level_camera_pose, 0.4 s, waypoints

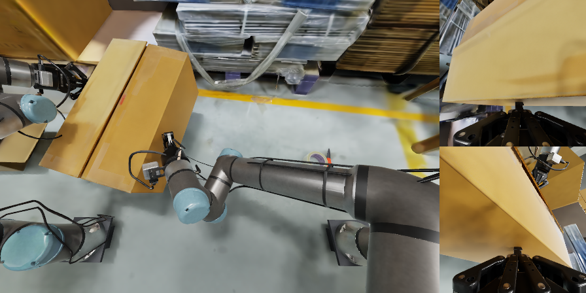R -197 510 270, -44 40 81, 11 -87 48, 0. L -501 486 490, 55 71 45, -20 63 -75, 0. Camera 854, -1 91 41, 100 1 0
R451627318456540581511413548000 L375622372555571545480563425000

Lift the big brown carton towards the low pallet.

R447627323450539577508413549000 L368621371552570549485563424000
